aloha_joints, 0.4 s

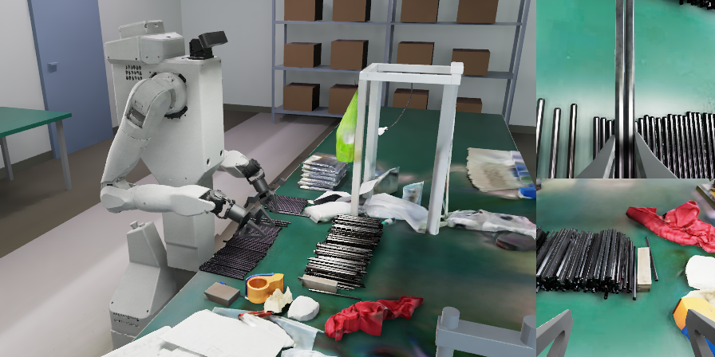R joints 30 -3 -4 126 -5 -27 1, 450 -250 167, 93 0 -36, -1 -100 -2, 89. L joints -24 21 -24 -127 54 41 -44, 365 82 88, 61 -22 -76, 0 -96 27, 14. Camera 961 -1656 903, -32 88 -34, 94 34 0
[-0.428, 0.364, -0.413, -2.221, 0.945, 0.707, -0.762, 0.16, 0.523, -0.044, -0.063, 2.200, -0.089, -0.478, 0.015, 0.99]

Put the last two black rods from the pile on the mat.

[-0.678, 0.563, -0.288, -2.279, 0.934, 0.555, -0.599, 0.00, 0.523, -0.044, -0.063, 2.200, -0.089, -0.478, 0.015, 0.99]
